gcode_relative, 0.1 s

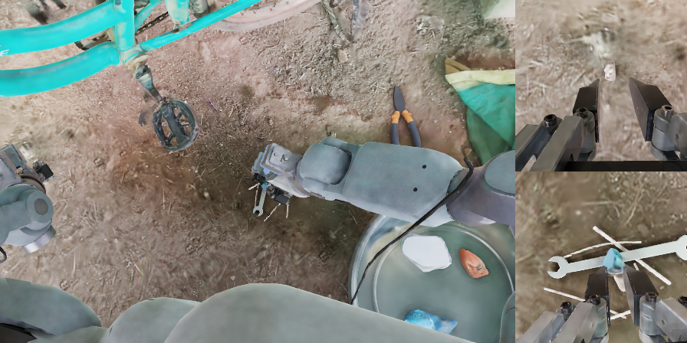R 355 98 26, 1 33 -95, 100 -7 -1, 14. L 238 581 76, 37 44 -82, 77 -64 0, 24. Camera 100 46 1192, 23 7 -97, 29 -96 0

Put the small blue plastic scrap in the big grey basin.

T1 G91 G1 X-0.6 Y-0.2 Z19.9 A0.0 B0.0 C0.0 S0.0
T2 G91 G1 X0.0 Y0.0 Z0.0 A0.0 B0.0 C0.0 S25.4
